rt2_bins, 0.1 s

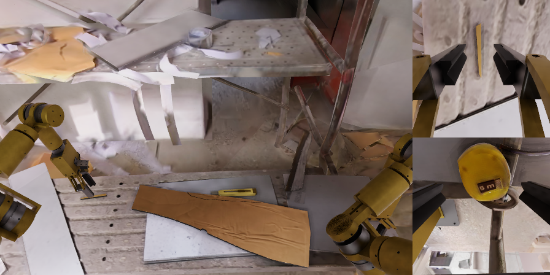R 378 -478 43, -21 6 -98, -2 -100 -6, 91. L 599 448 62, 2 -16 -99, -99 -14 1, 37. Camera -43 3 935, 72 0 -69, -1 -100 -2

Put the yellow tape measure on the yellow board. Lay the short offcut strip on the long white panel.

0 128 128 128 128 128 128 0 127 128 127 128 128 128 153
